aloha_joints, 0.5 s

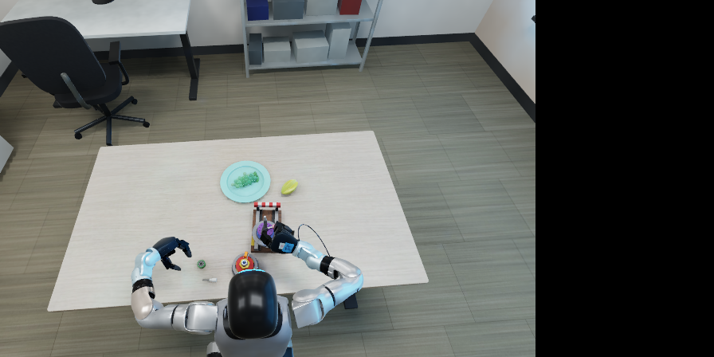R joints -50 -71 73 -16 -74 23 -43, 318 -81 180, 61 25 -75, -5 96 28, 75, tips -58 37 111, -58 126 119, -62 49 36. L joints -19 66 -12 32 -13 -37 -39, 236 264 133, -38 -47 -79, 83 -56 -7, 45, tips 4 54 125, 4 108 132, 42 42 54. Camera -154 -32 1215, 56 -3 -83, -7 -100 -1
[-0.326, 1.151, -0.211, 0.558, -0.224, -0.641, -0.681, 0.47, 0.004, 0.054, 0.125, 0.004, 0.108, 0.132, 0.042, 0.042, 0.054, -0.865, -1.232, 1.272, -0.279, -1.298, 0.400, -0.743, 0.76, -0.058, 0.037, 0.111, -0.058, 0.126, 0.119, -0.062, 0.049, 0.036]

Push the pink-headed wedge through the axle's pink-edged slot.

[-0.331, 1.164, -0.192, 0.557, -0.235, -0.673, -0.678, 0.54, 0.004, 0.054, 0.125, 0.004, 0.108, 0.132, 0.042, 0.042, 0.054, -0.861, -1.222, 1.273, -0.255, -1.298, 0.402, -0.748, 0.81, -0.058, 0.038, 0.111, -0.058, 0.125, 0.119, -0.062, 0.049, 0.036]
